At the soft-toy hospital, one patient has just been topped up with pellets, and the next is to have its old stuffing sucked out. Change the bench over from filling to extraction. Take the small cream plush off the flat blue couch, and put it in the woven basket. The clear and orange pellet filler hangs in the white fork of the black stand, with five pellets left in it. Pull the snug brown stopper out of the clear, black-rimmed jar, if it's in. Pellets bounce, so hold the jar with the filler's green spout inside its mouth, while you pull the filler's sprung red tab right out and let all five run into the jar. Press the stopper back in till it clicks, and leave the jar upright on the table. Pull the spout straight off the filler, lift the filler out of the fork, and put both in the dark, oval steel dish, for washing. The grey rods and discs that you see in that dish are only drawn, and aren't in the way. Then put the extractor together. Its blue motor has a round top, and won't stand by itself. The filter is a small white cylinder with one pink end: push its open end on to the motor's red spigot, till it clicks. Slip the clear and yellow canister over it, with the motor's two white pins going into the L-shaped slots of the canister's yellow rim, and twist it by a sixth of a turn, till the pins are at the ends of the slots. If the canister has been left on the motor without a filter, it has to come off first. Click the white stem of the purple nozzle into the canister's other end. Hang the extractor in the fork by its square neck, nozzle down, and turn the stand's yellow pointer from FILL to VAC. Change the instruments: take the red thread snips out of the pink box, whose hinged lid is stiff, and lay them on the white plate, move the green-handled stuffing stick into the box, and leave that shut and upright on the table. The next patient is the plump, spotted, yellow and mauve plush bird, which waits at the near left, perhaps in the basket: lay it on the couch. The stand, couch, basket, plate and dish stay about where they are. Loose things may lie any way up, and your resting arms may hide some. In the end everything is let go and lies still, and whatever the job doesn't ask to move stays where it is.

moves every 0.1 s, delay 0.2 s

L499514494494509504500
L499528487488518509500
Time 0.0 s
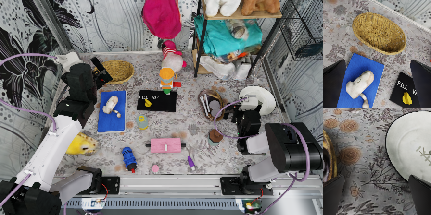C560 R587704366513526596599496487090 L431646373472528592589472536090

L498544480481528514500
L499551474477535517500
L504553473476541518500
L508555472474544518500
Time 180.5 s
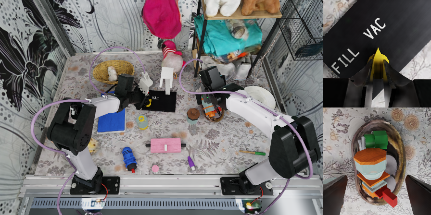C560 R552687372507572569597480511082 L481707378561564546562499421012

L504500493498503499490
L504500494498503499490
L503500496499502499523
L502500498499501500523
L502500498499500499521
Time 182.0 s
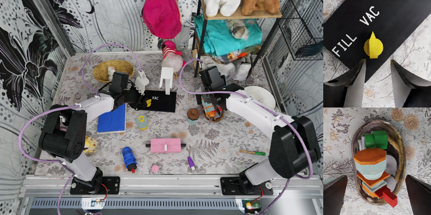C560 R552687372507572569597480511082 L476698373561566544561496421034

L481462433485457504500
L477473430483452504500
L471482430481447505500
L469494430482444506500
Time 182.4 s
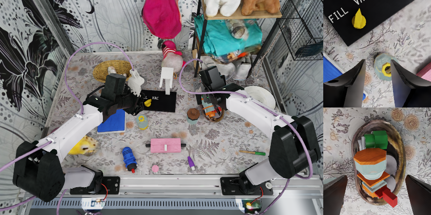C560 R552687372507572569597480511082 L474681352545572553581492442034

L469501432484442506500
L468512434487441506540
L467520436490440506540
L468526444493442506540
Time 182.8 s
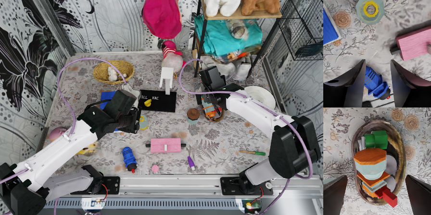C560 R552687372507572569597480511082 L470681330521585548596490475040

L469532449494445507518
L470539474499457506513
L475541496503469505500
L483529510507480503500
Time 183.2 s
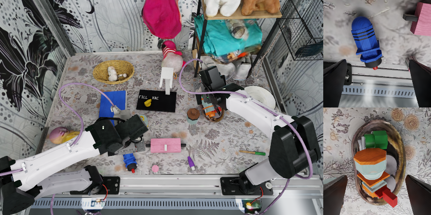C560 R552687372507572569597480511082 L465688309496593537598497518088

L492515516510488501500
L499504517511492499500
L498502516511494500500
L495502514510494501500
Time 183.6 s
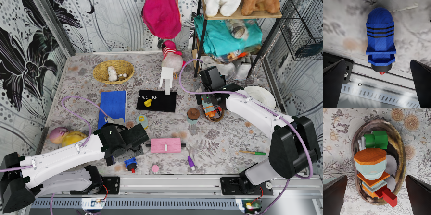C560 R552687372507572569597480511082 L461696307488594533594501534089

L494502513509495502500
L494502512509495502500
L494502512509495502500
L494502512509495502500
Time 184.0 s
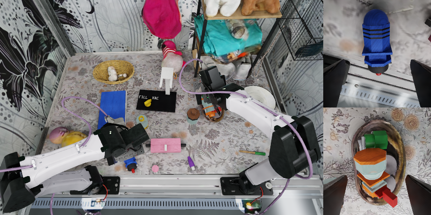C560 R552687372507572569597480511082 L462696307488594533594500535089

L494502512509495502500
L494502512509495502500
L494502511508496502500
L494502510507497502500
L494502509507497502500
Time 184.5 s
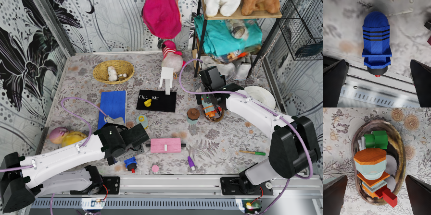C560 R552687372507572569597480511082 L461696308487593535593499537089

L494502509507497502500
L494501509507497502500
L494501509506498502500
L494501509506498502500
L494501508506498502500
L494501508506498502500
L494501508506498502500
L494501508506498502500
L494501508506498502500
L493514512507498502478
L491524515507498502478
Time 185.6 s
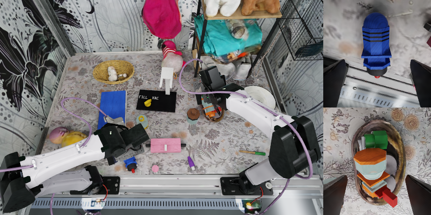C560 R552687372507572569597480511082 L461697308487593535593499537089

L491524516507498503484
L493522518507498502500
L497518519508499501500
L496518518508499501500
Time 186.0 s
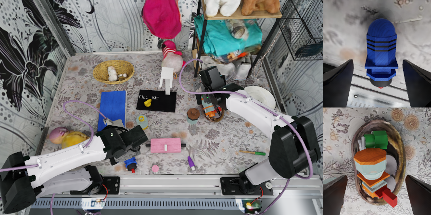C560 R552687372507572569597480511082 L459703309485593534592500538068

L495516516507500502500
L496513515507500502500
L496511514507500502500
L495510513507499502500
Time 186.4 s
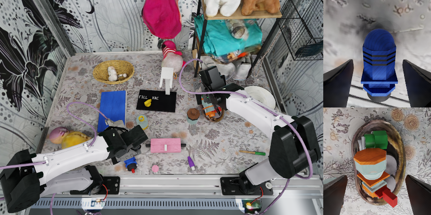C560 R552687372507572569597480511082 L459708311486593535592499538068

L494510513506499502500
L494510513506499502500
L493509511506499503500
L494506509506499502500
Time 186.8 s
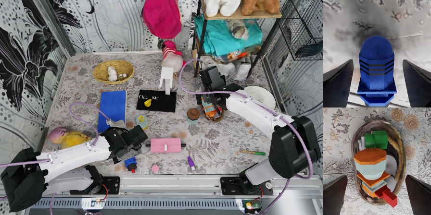C560 R552687372507572569597480511082 L459711312487592536592499538068

L495503509506499502500
L495502508506499502500
L494501508506499503500
L493501507505499503500
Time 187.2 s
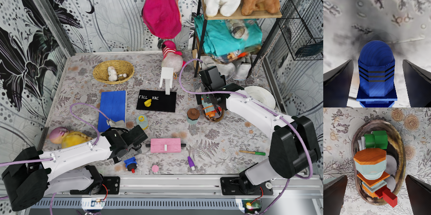C560 R552687372507572569597480511082 L459712313487592536592499538068

L493502507505499503500
L493501507505499503500
L493502507505498503500
L493502507505498503500
L493501507505498503500
L493501507505498503500
L493501507505498503500
L494501508505498503500
L494501508506498503500
L494501507505498502500
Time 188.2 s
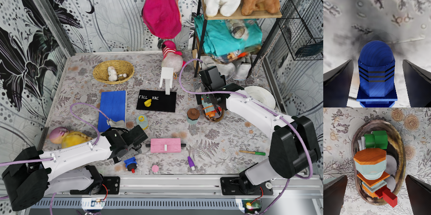C560 R552687372507572569597480511082 L459712313486592536593499538068

L494501506505499502500
L494501505504499502500
L495501505504499502500
L495500506504499502500
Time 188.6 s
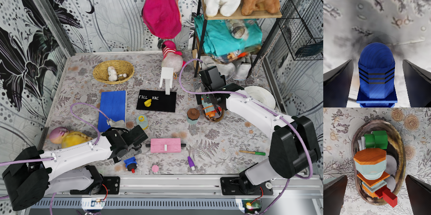C560 R552687372507572569597480511082 L459712313486592537593499538068

L495500506504499502500
L495500506504499502500
L495500505504499502500
L495500505504499502500
L495500504504499502500
L496500504503499501500
L496500504503499501500
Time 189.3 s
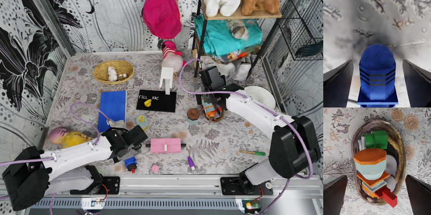C560 R552687372507572569597480511082 L458713314485591538592499538068

L497500503503499501500
L497500503503499501500
L497500503503499501500
L497500503503499501500
L497500503
L497500503
L497500502
L499499502
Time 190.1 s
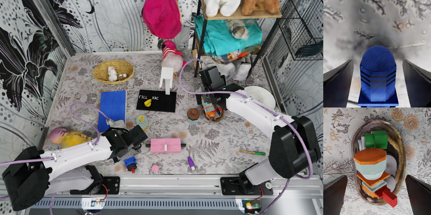C560 R552687372507572569597480511082 L458713314484591538592500538068

hold
hold
L501499500501500499460
L501499500501500499460
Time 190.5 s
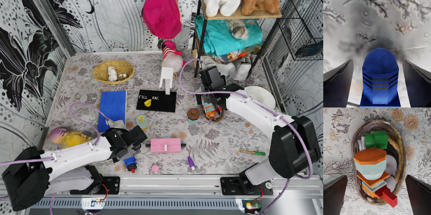C560 R552687372507572569597480511082 L457713315483590539592500539068

L501499500500500499460
L501500500500500500460
L501500500500500500460
L501500500500500500460
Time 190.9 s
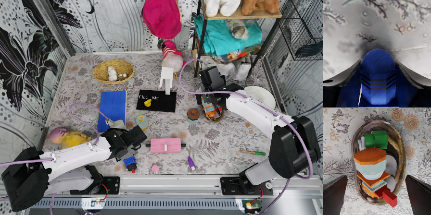C560 R552687372507572569597480511082 L457713315484590540592500539042

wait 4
R515488500 L501483500
R529476500 L501466500
R547463499 L519453498497504498490
R559451500 L539444498496508496490
R564462499 L559449494492513496490
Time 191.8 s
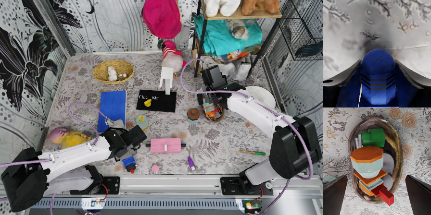C560 R555686371508573568597479511082 L457710314483590539592501539042

R563482496500495500500 L568459486487517497490
R552503494497494499500 L574468485485522497490
R542515494496493499500 L578472486487527497490
R521518494496492500500 L581479491491536496490
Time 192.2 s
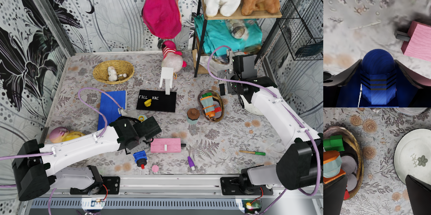C560 R577673373511570570598480504082 L475695316490592538596499527042

R507513496498492501500 L583485495495543496490
R497505499500493501500 L581491500498548496490
R496503500501495501500 L584493505501552495490
R498503499501496501500 L587493508503554493490
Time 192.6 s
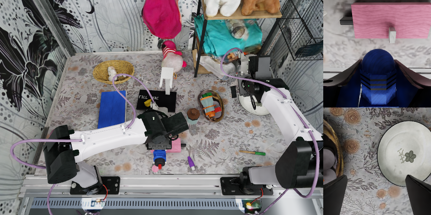C560 R586676372510573567598479508082 L500692315502595532600501491042

R498503499501497501500 L589493508505556492490
R498503499501497501500 L588496507505557491490
R499503499501498501500 L586499506505558491490
R499503499501498501500 L580509504504557491490
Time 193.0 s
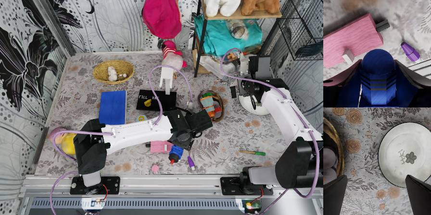C560 R586676372509573567597479509082 L523694319518594529584501446042

R499503499 L575516502504556491490
R499503499501498501500 L561521499503548491490
R499503499501498501500 L552522497503541491490
R499503499 L539517495502529490490
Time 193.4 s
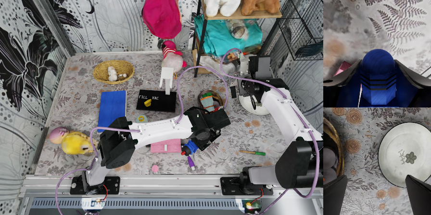C560 R586677372509573567597479509082 L541704322530593520551502414042

L533512496501519489490
L528506495500512489490
L522507494499509491490
L516507493498507493490
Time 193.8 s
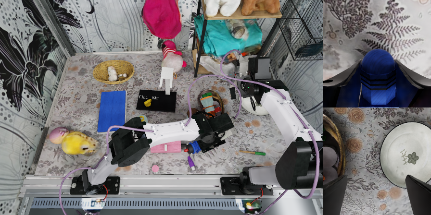C560 R585678371508573567597480511082 L546711323535593515534503406042

L513506492497506495490
L512502491497506495490
L512498491497505495490
L512498492497505495490
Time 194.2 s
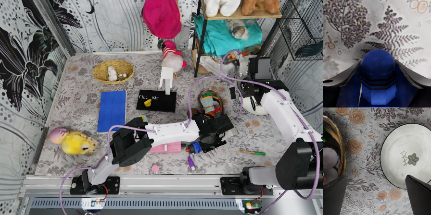C560 R585677372507573568597480511082 L548713323537592515532503405042

L511498492497505495490
L511498491497505495490
L511498491497505495490
L511498491497505496490
L510498491497505496490
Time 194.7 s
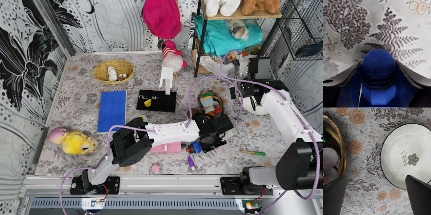C560 R585677372507573568597480511082 L548713323538591516532503405042

L511498491497505496490
L511498491497505496490
L511498491497505496490
L511498491497505496490
L511498491497505496526
L510498492497505496526
L509498493498504496525
L506497497499502497500
L504498500
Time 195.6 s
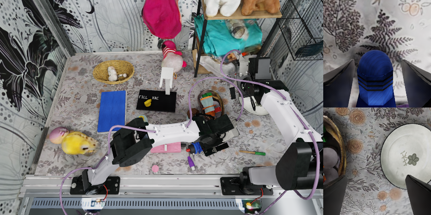C560 R585677372507573568597480511082 L549713321540591512530500404066

L502498501
L501498501
L501498501
L501498501
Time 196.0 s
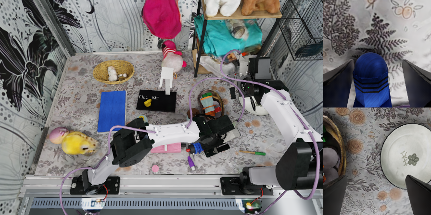C560 R585677372507573568597480511082 L550713321541590511528499404067

L501498501
L501498501
L496484500
L492470499
R492505489495508506500 L483458496499496500500
R485511478489517511500 L476444493498493500500
R477517465483527517500 L461431487495481501500
R471519456478534520500 L448427482492469503500
R470518453476538522505 L434434477489459507500
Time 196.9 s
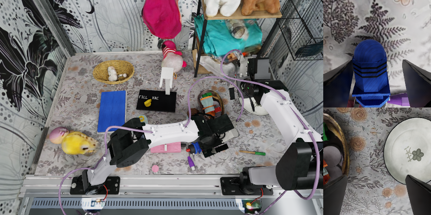C560 R582680368508577563599488503082 L546705318539592510531497405067

R471517453475541522505 L424446474487454512500
R471519451473543522506 L419466472485451515500
R469520449472543523500 L416481471484449516500
R466519449472542523500 L415500471484448516500
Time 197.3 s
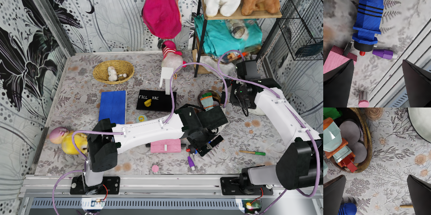C560 R574685357508589545597504476087 L533687313534593513558490419067

R464518449472542524500 L417511472484448516500
R463520446471541524500 L422521474486449514523
R463524442468541524500 L428526478487449513523
R463522442468540524500 L440524482489455510517
